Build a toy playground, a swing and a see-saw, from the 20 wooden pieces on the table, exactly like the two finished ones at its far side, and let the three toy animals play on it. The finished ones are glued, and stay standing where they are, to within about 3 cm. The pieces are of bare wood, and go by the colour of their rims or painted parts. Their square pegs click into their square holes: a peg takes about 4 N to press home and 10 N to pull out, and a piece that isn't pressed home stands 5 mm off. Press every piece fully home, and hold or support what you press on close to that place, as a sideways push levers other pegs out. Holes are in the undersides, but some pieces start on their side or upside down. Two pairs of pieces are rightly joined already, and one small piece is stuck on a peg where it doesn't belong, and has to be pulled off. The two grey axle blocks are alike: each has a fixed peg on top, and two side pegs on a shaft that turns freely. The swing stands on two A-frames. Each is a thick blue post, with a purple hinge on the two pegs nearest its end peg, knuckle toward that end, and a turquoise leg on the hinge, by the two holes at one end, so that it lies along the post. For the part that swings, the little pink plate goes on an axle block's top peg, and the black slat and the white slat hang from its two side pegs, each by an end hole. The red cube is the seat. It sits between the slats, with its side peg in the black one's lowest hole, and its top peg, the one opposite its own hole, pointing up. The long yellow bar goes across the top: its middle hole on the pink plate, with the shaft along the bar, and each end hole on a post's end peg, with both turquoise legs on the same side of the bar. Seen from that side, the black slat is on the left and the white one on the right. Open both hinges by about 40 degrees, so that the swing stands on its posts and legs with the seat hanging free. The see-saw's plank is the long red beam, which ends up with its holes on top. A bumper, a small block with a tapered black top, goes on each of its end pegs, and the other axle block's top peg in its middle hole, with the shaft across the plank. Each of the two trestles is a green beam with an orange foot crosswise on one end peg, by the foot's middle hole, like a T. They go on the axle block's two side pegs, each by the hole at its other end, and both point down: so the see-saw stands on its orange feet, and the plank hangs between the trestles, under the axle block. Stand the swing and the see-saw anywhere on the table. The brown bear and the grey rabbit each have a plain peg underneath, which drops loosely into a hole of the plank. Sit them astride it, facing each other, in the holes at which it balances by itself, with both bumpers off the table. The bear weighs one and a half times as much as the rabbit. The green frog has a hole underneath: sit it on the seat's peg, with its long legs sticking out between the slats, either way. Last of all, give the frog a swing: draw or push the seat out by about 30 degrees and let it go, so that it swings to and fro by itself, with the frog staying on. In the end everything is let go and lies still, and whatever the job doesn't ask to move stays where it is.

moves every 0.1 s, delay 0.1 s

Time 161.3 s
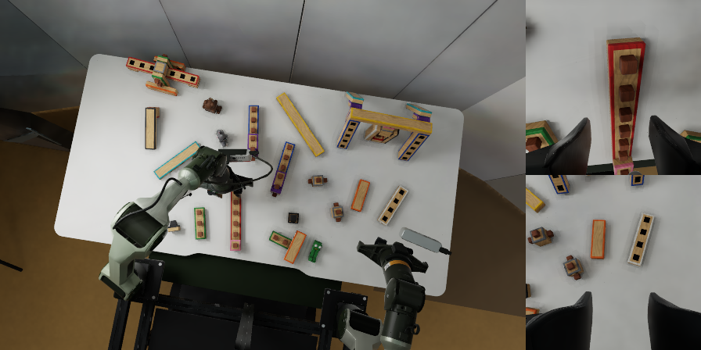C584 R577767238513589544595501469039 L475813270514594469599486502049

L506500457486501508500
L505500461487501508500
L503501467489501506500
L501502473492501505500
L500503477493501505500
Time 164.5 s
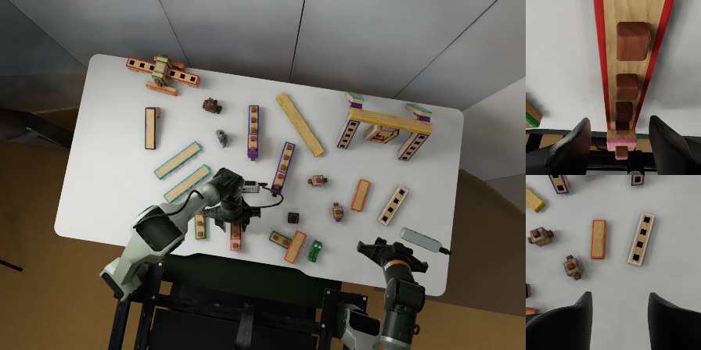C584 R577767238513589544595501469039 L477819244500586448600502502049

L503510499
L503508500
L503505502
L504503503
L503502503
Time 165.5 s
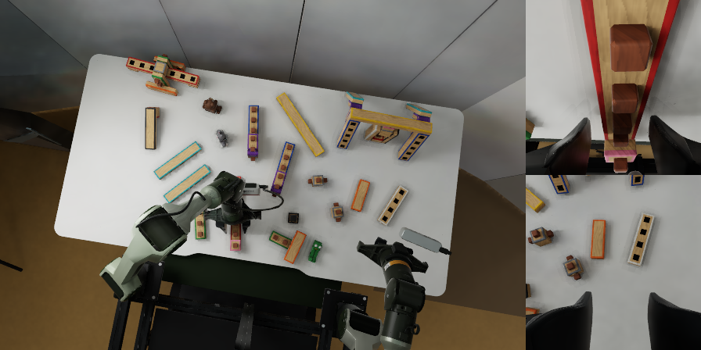C584 R577767238513589544595501469039 L478822244501586449600500502049

hold
hold
L500500500499500500460
L500500500499500500460
L500499501500500500466
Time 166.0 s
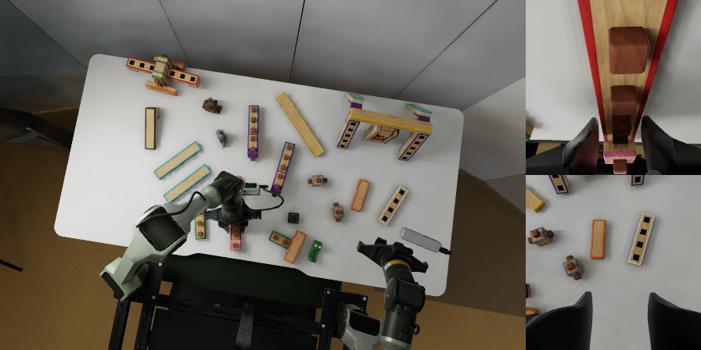C584 R577767238513589544595501469039 L478822244501586449600500502033

L500499501500500500470
L500499501500500500470
L500499500500500500470
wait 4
R500500500500500500510 L500489502501503499490
R500500500500500500510 L499478503503505498490
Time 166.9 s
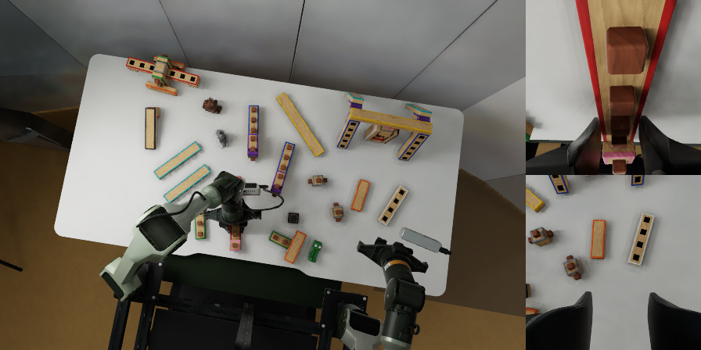C584 R577767238513589544595501469042 L478822244501586449600500502031

R500500500500500500506 L498476507506511496490
L497479510509517495490
L496487512511522494490
L496492512512524495490
L496494514512524495490
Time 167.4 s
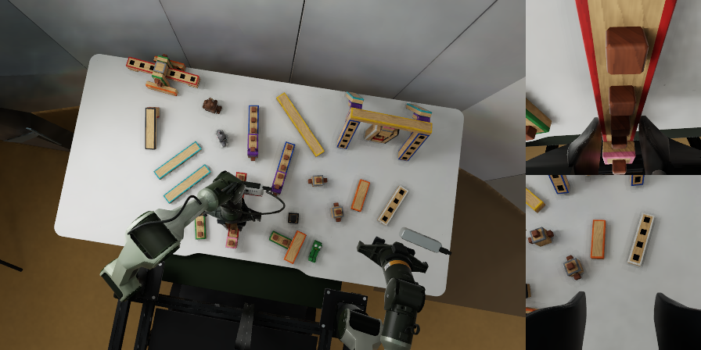C584 R577767238513589544595501469048 L477816247498590456599495485031

L497495515512524494490
L499495517513524494490
L499496517513525494490
L499496516512525495490
L498497515512525496490
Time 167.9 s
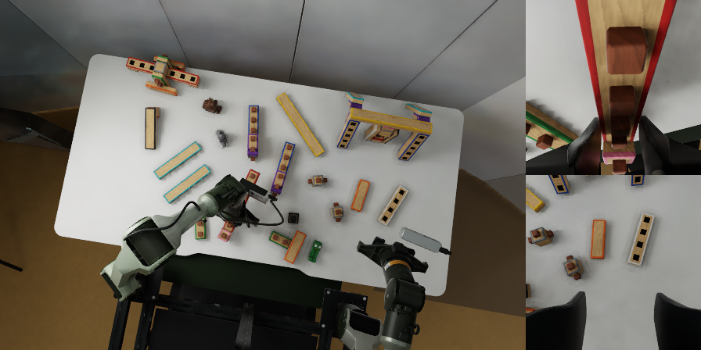C584 R577767238513589544595501469048 L476814253492596472587493451031

L497497514511525497490
L498497514511526497490
L498497514511526498490
L499497514511526498490
L500497514510526498490
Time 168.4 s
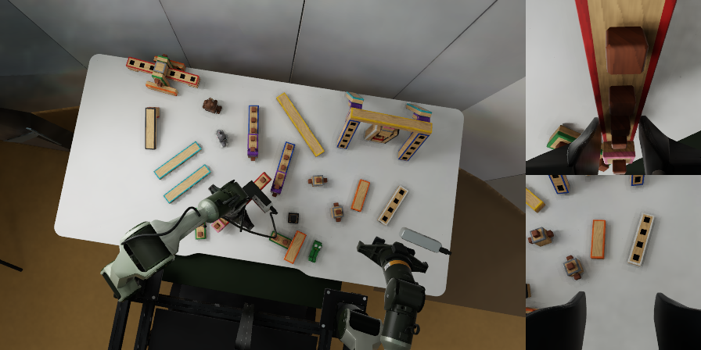C584 R577767238513589544595501469048 L475814257488598485568497427031

L500496514510526499490
L501496513510526499490
L501496513510526500490
L502497513509526500490
L502497512509527500490
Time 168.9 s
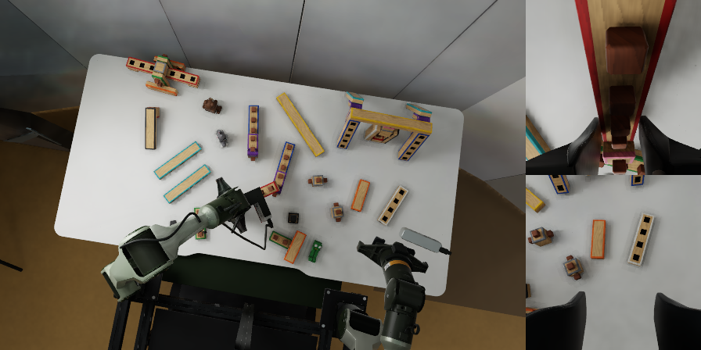C584 R577767238513589544595501469048 L475813261485599500540506408031

L503497512508527501490
L503496511508527501490
L504496511508526501490
L504497510508526502490
L505497510508527502490
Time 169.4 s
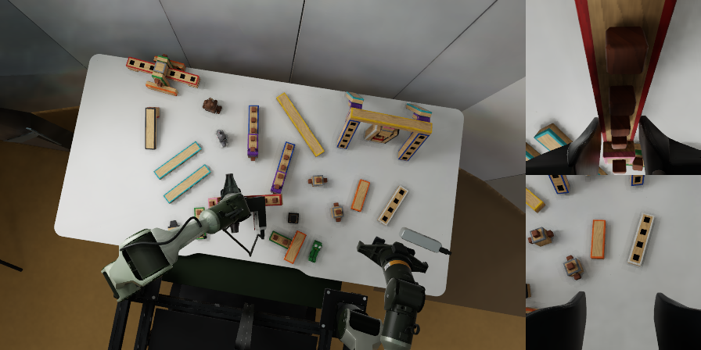C584 R577767238513589544595501469048 L476813265485598513506514401031

L505497509507527503490
L505497508507527503490
L506497508507527503490
L506497507506527503490
L507497507506527504490
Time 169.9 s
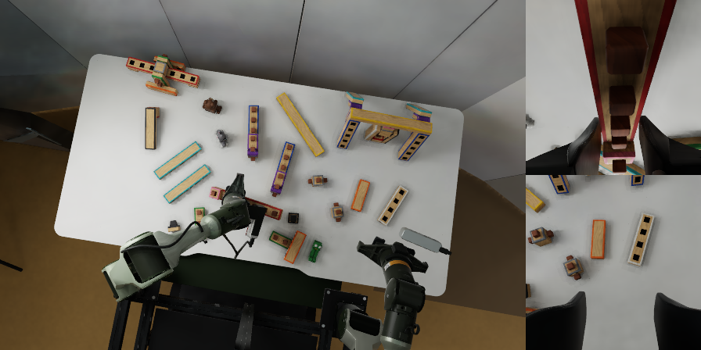C584 R577767238513589544595501469048 L477813268486596525471520406031

R491504511495498503500 L507497506506526504490
R482508522491497507500 L508497505506526504490
R484508521491498507500 L506498503504519503490
R481513520489498506500 L506498503504517502490
R476517520487498506500 L506498502504516502490
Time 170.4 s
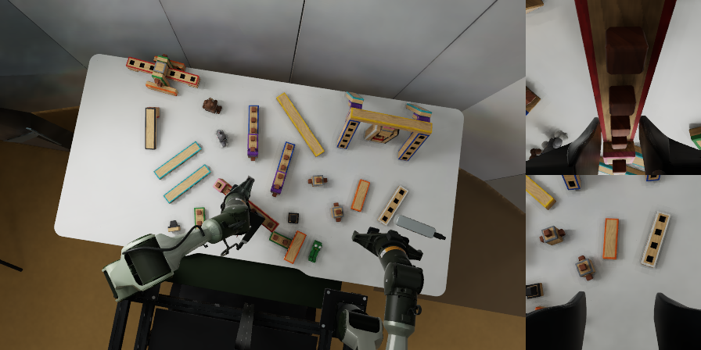C584 R573768244507592539596505472048 L479813270488593534443521421031

R471519523485497506500 L506498502504518503490
R480515516489499504500 L505498502503514502490
R479515514490499502500 L505498501503514502490
R475517515489498502500 L506499501503514502490
R469520519487498502500 L506499501503517503490
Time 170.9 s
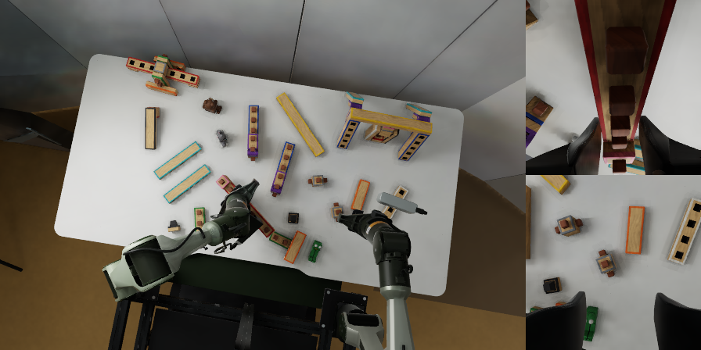C584 R562774254499597524596508474048 L480813270491592539428521433031

R478516513490498501500 L506499501503514502490
R477516512491499500500 L505500500503514502490
R474517512491498499500 L506500500503515503490
R468519516490498499500 L506500500503517504490
R477515510492499499500 L506500499502514503490
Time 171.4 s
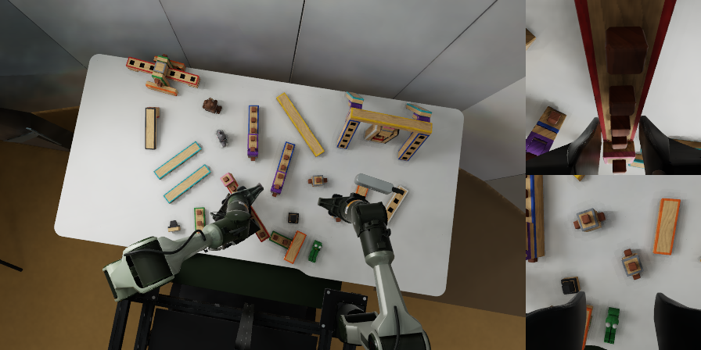C584 R551780261497599514597507476048 L482813271493590542418519446031

R477515510493499498500 L505501499502514503490
R474516510493499498500 L505502498502515503490
R468519513492498498500 L506502498503517504490
R476515508494498498500 L505502499502513503490
R476515508495499498500 L506502498502514503490
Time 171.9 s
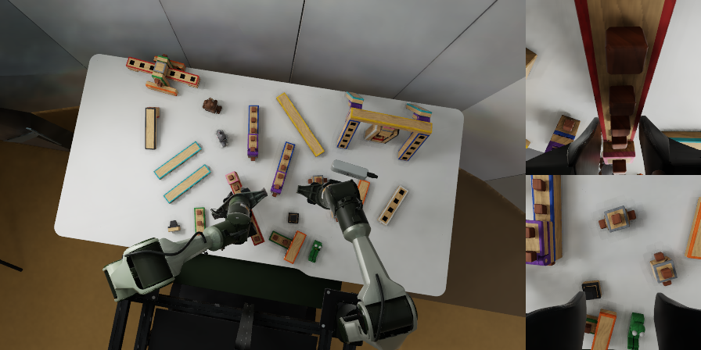C584 R539785267497600506597504477048 L483813270496589545409516461031

R472515508495499497500 L505503498502515504490
R467518511495499497500 L506503497502517505490
R476514507496499497500 L505503498502514504490
R476514506497499497500 L505503497502514504490
R473515507497499497500 L505504497502515504490
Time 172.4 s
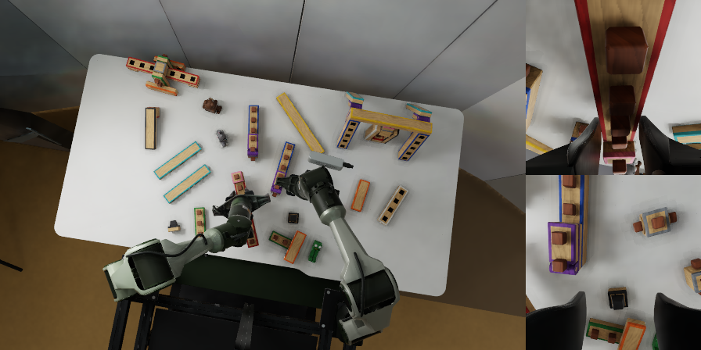C584 R526791272498600502598502478048 L485813270500588548403512478031

R466517509497498497500 L506504496502517505490
R475514505497499498500 L505503496502514504490
R475513504498499498500 L505504496502514504490
R472514505 L505505496502515505490
R465516507499499498500 L506507495502517506490
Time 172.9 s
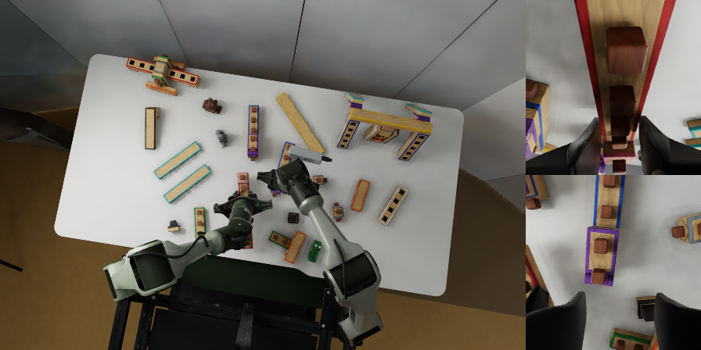C584 R513796276499600501598501480048 L487814269504587550400507495031

R475514503 L504506496501514504490
R475514503499498498500 L504512496501512504490
R474514503 L503518496501510503490
R471514504500499498500 L503522496501510503490
R474513502 L503520496500508502490
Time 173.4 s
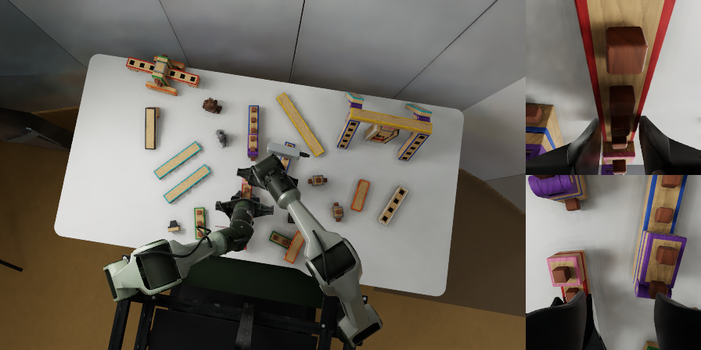C584 R499802279499600501598502482048 L488819268506586551401500510031

R481514501 L502512496500506501490
R488515500499499498500 L502506496500504500490
R492515499 L501503497
R495513499 L501502497
R495511500 L500502496
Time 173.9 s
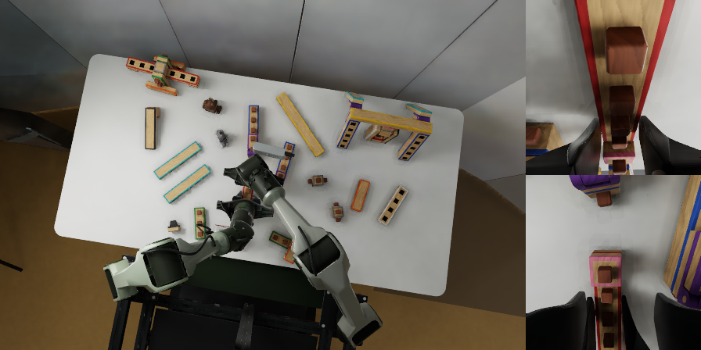C584 R493806280499600501598501482048 L488822268507586551401499514031

R495509500 L500502496
R496509501501500499500 L500502497
R496509501
R496509501
R497507501
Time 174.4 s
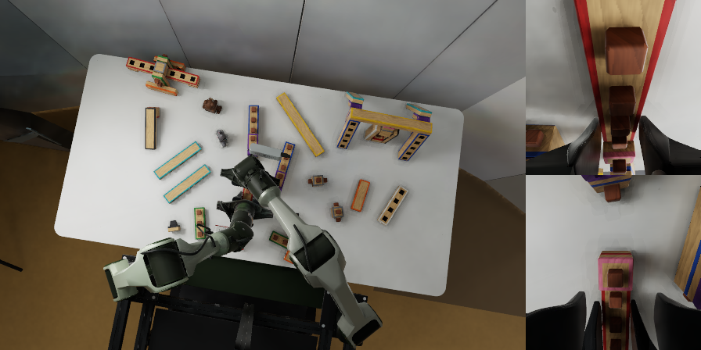C584 R490809279500600501598500482048 L488822268508586551401500515031

R499505501
R500503502
R501503502
R501503501
R501503501
R501503501
R501502500
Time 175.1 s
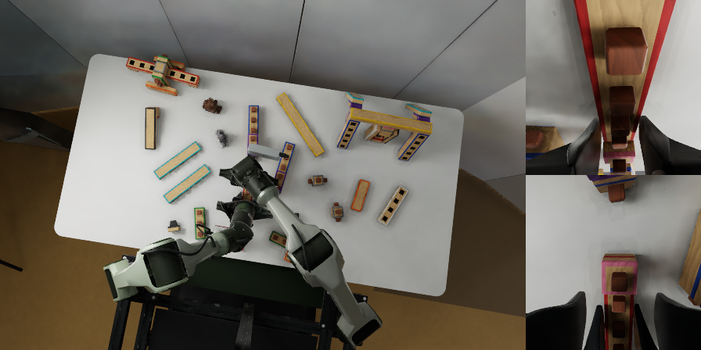C584 R490810280500600501598500482048 L488822268508586550401500516031

hold
hold
hold
R500507500
R501512501
R501516501
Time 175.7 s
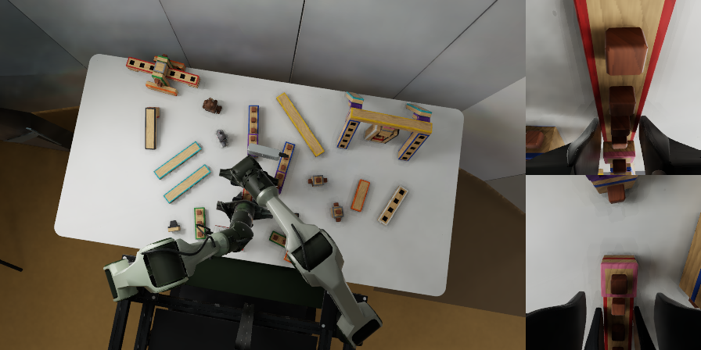C584 R490811280500600502598500482048 L488822268508586550401500516031

R502512500
R502511500
R502509500
R502510500
R502511500
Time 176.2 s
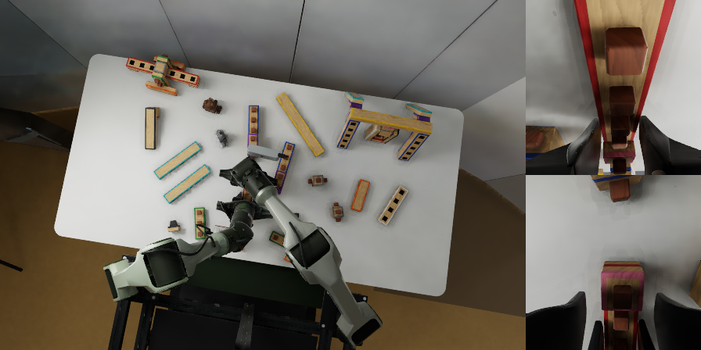C584 R489815280500600502598500482048 L488822267508586550401500516031

R502511500
R503509499499499500500
R503506499
R503504499
R503502500
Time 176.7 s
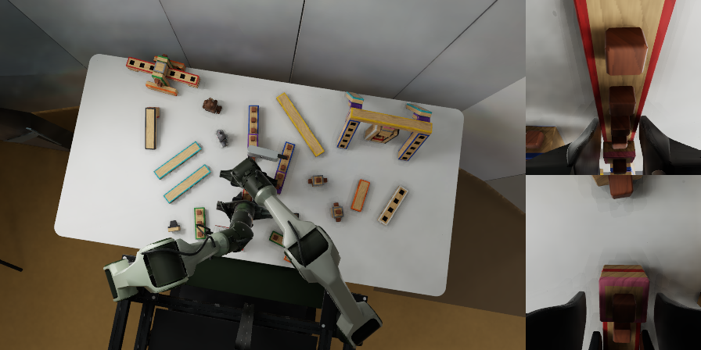C584 R489818280500600502598500483048 L488822267508586550401500516031

R503502500
R503502500
R503502500
R502501499
hold
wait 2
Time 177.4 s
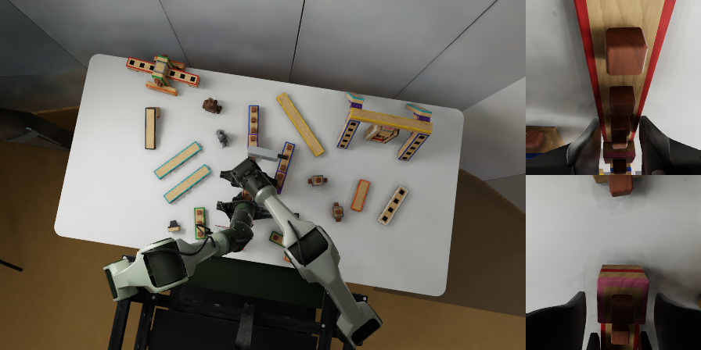C584 R490819280500600501599500484048 L488822267508586550401500516031

hold
hold
R500500500500501500460
R500500500500501500460
R500499500500501500465
R500500500500500500470
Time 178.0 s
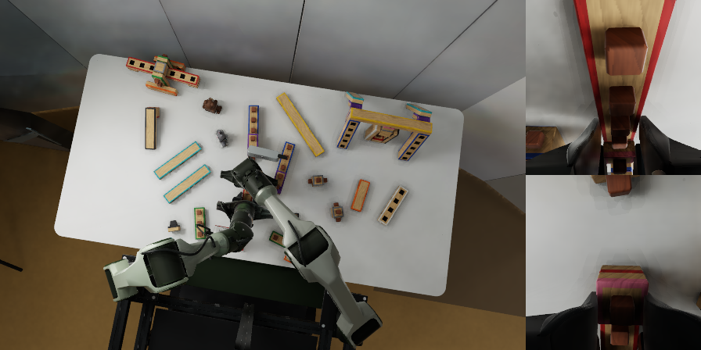C584 R490819280500600501599500483031 L488822267508586550401500516031

R500500500500500500470
R500500500500500500470
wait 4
R500499500 L499502499499499500490
R500498500 L498505497
R499498501 L498505497498499501490
R499497501501500501490 L497507496
R498496502 L496510495497499501490
R498496502 L496510494497499501490
R499496502 L496510494497499502490
R499496502 L495509495497499502490
R499496502 L495509495497499502490
R499496502 L495510495497499502490
R499496502 L495510495497499502490
R499496502 L495509496498499502490
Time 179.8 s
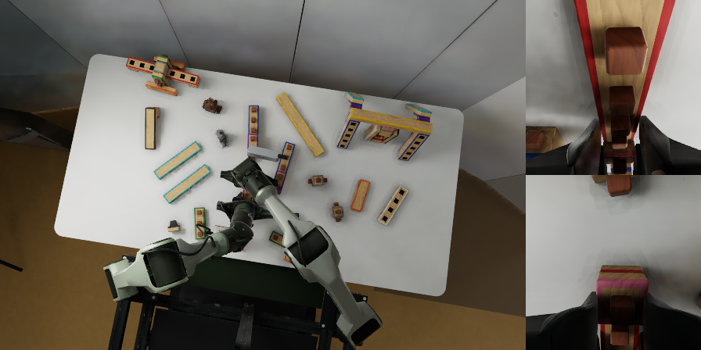C584 R490819280500600501599500483031 L488822267508586550401500516031

R499496502 L495508496
R499497502 L496508496
R499497501 L496508496
R499497501 L497507496
R499497501 L497507497
R499497501 L497507496
R499498501 L496507496
R499498501 L496508496
R499498501 L497507497
R499498501 L497507497
R500498501 L497507497
L496508496
L496508496
L497507497
L497507497
L497507497
R498495502501500501490 L496508496
R497491504502500501490 L496508496
R497488506503500501490 L497507497
R497485507504501501490 L497507497
R498483508504501501490 L497507497
R499482509504500501490 L496508496
R499482509505500501490 L496508497
R498482509505500501490 L497508497
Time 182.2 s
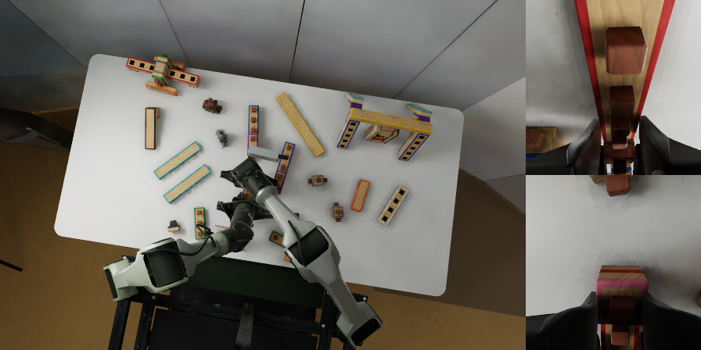C584 R490819280500600501598500483031 L488822267508586550401499516031

R498482510505500502490 L496508497
R498482509505500501490 L496508497
R497483509505499501490 L496508497
R498488509504499501490 L496507497
R500505502 L496507497
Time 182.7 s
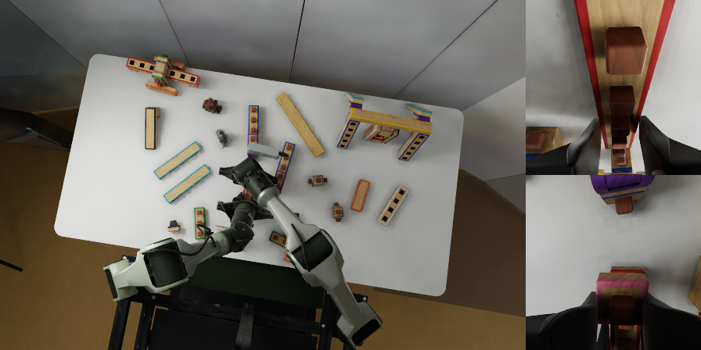C584 R488809284496600509598505483031 L489822267508586550401499516031

R504516495497500497490 L496507497
R504516494497500497490 L496508497
R503513494497500498490 L496507497
R502509495 L496507497
R501504497 L496507497
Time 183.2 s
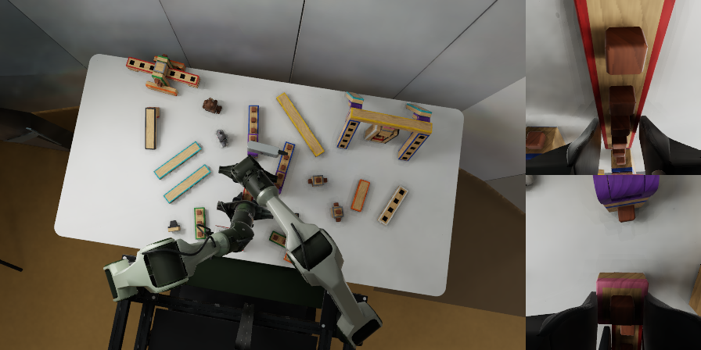C584 R489812283498600507598503483031 L489822267508586550401499516031

R500502498 L496507497
L496508497
L496507497
L496507497
L496507497
R500494500 L496507497
R500489500 L496508497
R500487500 L496507497
R499487500 L496507497
R499487501 L497505498
R499489501 L498503500500499500490
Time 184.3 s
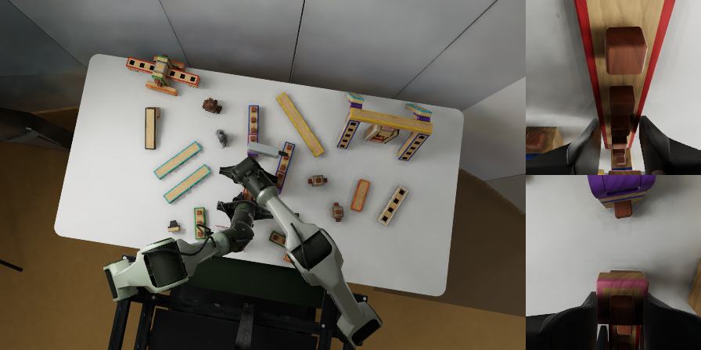C584 R489813283499600507598502483031 L489822267508586550401499516031

R499490501 L499500501
R499490501 L500498502501500500490
R499490501 L501497503
R499492500 L500498503
R500495500 L500498502
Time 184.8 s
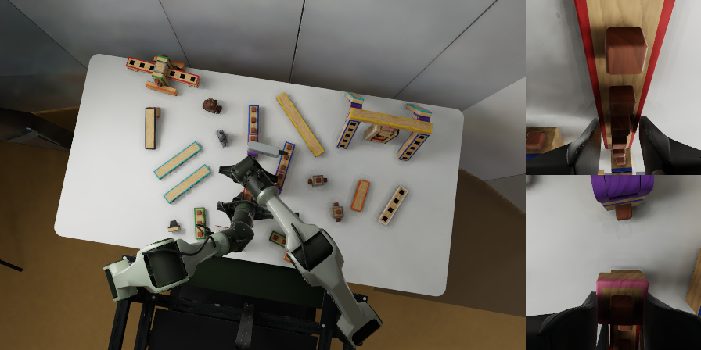C584 R489810283498600507598503483031 L489822267507586550401499516031

R500498500 L500498502
L500498502
L500498502
L500498502
L500498502
L500499502
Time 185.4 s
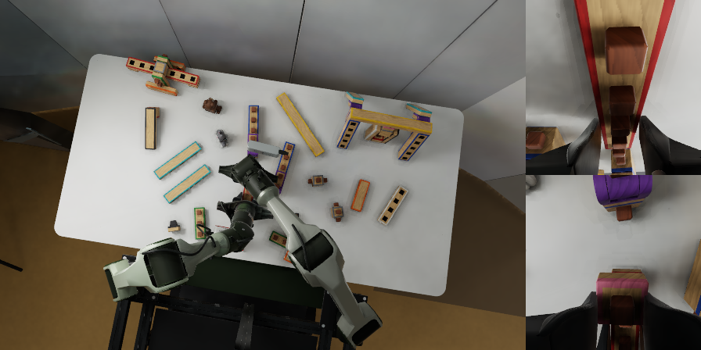C584 R489810283498600507598503482031 L489822267507586550401499516031

L500499502
L500499502
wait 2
R504495501500502500490 L501500500501500499516
R507490503501504501490 L500500500501500499516
R515485504501507502490 L500500500501500499514
R522483504502510502490 L503497502
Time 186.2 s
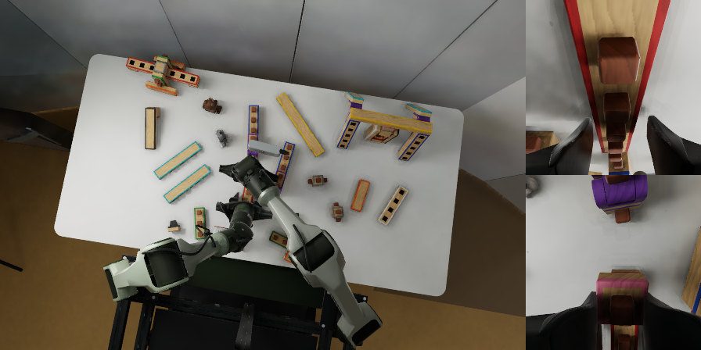C584 R490807284497600508598504480031 L488823267507587550401499515046

R529486503501513502490 L501485497501499499500
R533488502501516502490 L498473491
R534490502502517502490 L487468496500491497500
R534490502502517502490 L476468503500483496500
R533492501502516502490 L468475511499477495500
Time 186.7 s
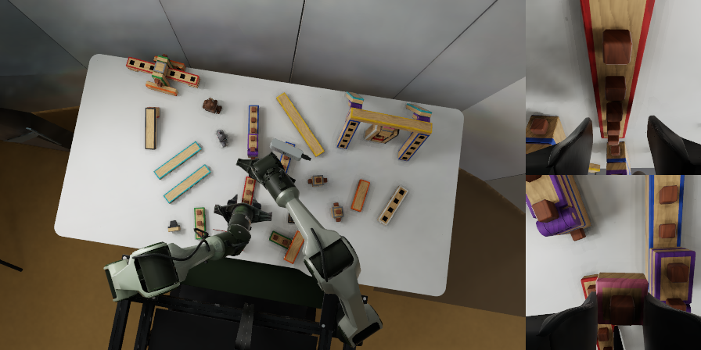C584 R502801284498600508592505462031 L486817265507587549401502511046

R533493500502516502490 L464479515499475495500
R533495499502516502490 L464482515499473494500
R533496498502517502490 L465483514499473493500
R533497496502517502490 L466483513500473493500
R533498495502517502490 L466483512500473493500
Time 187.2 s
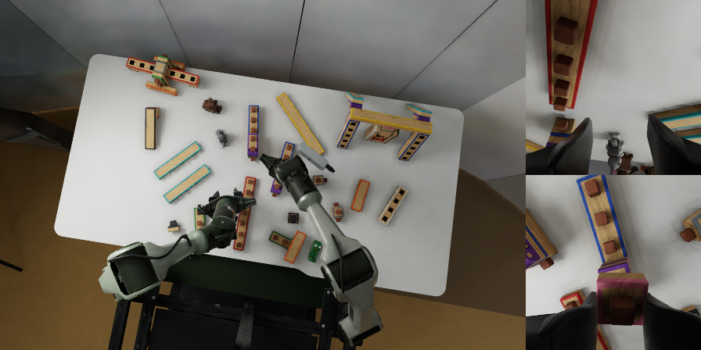C584 R516798283498599510581507442031 L473811270498588548403509479046

R532500494501516502490 L467483510500473492500
R531501493501516502490 L467484509500473492500
R531502491501516502490 L468484508500473492500
R531503490501517502490 L469484507500474492500
R530504488501517501490 L470484505501474492500
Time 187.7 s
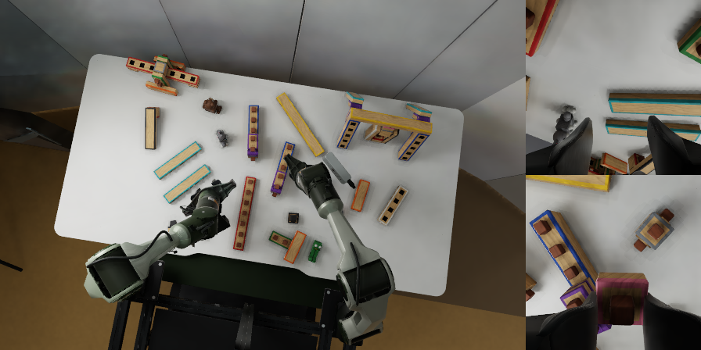C584 R529797279499599511565509425031 L461806275491589545417518447046

R529506487500517501490 L471484504501474491500
R528507485500517501490 L472484503501473491500
R528508484500516501490 L472484503501473491500
R528509483499516501490 L473484501501474491500
R527510482499516501490 L473485500501474491500
